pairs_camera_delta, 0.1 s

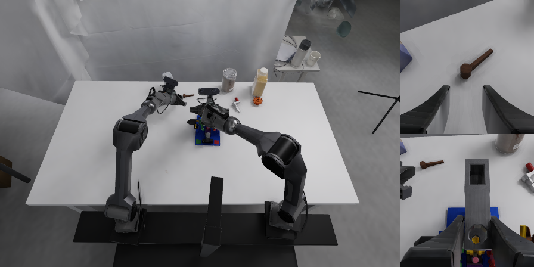R 40 -112 951, 2 -24 97, 100 5 -1, 24. L -114 -193 1137, 37 -23 90, 86 44 -24, 29. Camera 927, 2 -52 -85

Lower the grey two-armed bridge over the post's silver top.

R: position x=+0 y=+0 z=+0 rotation rx=+0.1 ry=+0.0 rz=-0.1 grip=-2 | L: position x=+0 y=+0 z=+0 grip=-1
